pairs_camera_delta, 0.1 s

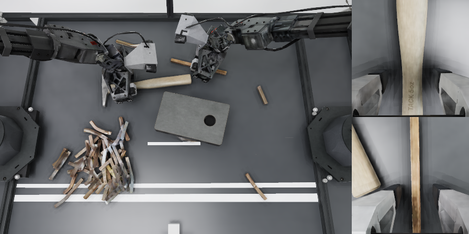R 59 -162 772, -36 15 92, 27 -93 26, 33. L -130 -95 753, 21 24 95, 14 95 -28, 48. Camera 704, -1 -29 -96

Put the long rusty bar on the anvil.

R: position x=+0 y=+2 z=+1 grip=-7 | L: position x=+0 y=+0 z=+0 grip=-1
